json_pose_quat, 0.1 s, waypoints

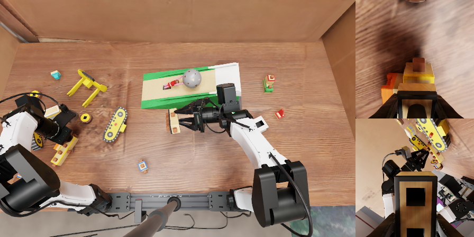R 287 -35 189, 2 97 -24, -68 -16 -71, 31. L 251 416 60, 1 0 -100, -44 -90 0, 31. Camera 53 -33 850, 33 0 -95, -1 -100 0
{"right": {"position": [0.287, -0.035, 0.189], "rotation": [0.575, -0.730, 0.295, 0.221], "gripper": 0.031}, "left": {"position": [0.251, 0.416, 0.060], "rotation": [0.001, -0.974, 0.225, -0.004], "gripper": 0.031}}

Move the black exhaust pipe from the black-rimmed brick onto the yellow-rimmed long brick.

{"right": {"position": [0.286, -0.035, 0.188], "rotation": [0.576, -0.729, 0.293, 0.227], "gripper": 0.000}, "left": {"position": [0.245, 0.410, 0.056], "rotation": [-0.006, -0.974, 0.228, 0.002], "gripper": 0.000}}
